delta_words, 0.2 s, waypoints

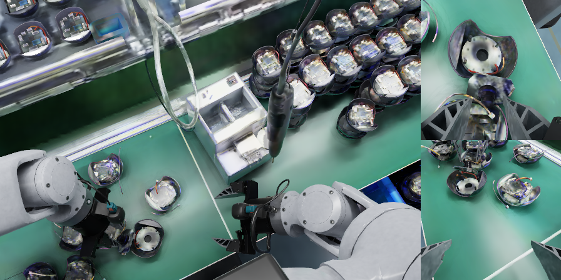R 15 732 97, -74 67 7, 9 -1 100, 82. L -204 761 60, 31 92 -25, -3 -25 -97, 33. Camera 802, 0 94 35, 100 0 0

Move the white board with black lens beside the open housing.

R left 1 tipnear 1 L right 2 down 7 near 2 tipaway 0 close 25
